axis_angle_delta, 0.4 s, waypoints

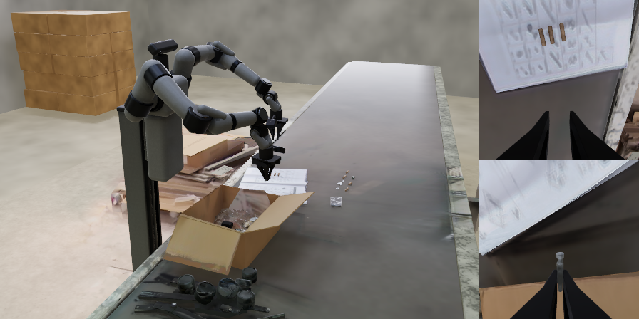R 420 18 127, 3 7 -100, 95 -30 1, 5. L 350 392 176, 0 0 -100, -100 -2 0, 18. Camera 903 -1660 839, -32 89 -34, 94 34 0

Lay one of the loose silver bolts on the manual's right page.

right position: 0.5 10.1 -4.7; rotation: 0.23 0.10 0.97 3.1; gripper: 0.0
left position: 0.0 0.0 0.0; rotation: 0.18 -0.24 0.95 0.1; gripper: 1.9
